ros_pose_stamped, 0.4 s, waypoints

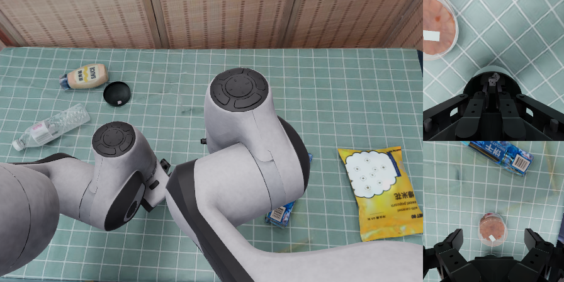R 335 -46 203, 0 0 -100, -100 -6 0, 85. L 330 147 59, 0 0 -100, -71 70 0, 10. Camera 141 -27 850, 37 3 -93, 2 -100 -3
right_pose: {position: {x: 0.3350, y: -0.0464, z: 0.2025}, orientation: {x: 0.729, y: -0.684, z: -0.002, w: 0.000}}
right_gripper: {position: 0.0849}
left_pose: {position: {x: 0.3298, y: 0.1466, z: 0.0588}, orientation: {x: -0.388, y: 0.922, z: 0.002, w: 0.000}}
left_gripper: {position: 0.0096}

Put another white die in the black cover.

right_pose: {position: {x: 0.3350, y: -0.0462, z: 0.2032}, orientation: {x: 0.729, y: -0.684, z: -0.001, w: 0.000}}
right_gripper: {position: 0.0850}
left_pose: {position: {x: 0.3289, y: 0.1466, z: 0.0584}, orientation: {x: -0.388, y: 0.922, z: -0.001, w: 0.000}}
left_gripper: {position: 0.0246}
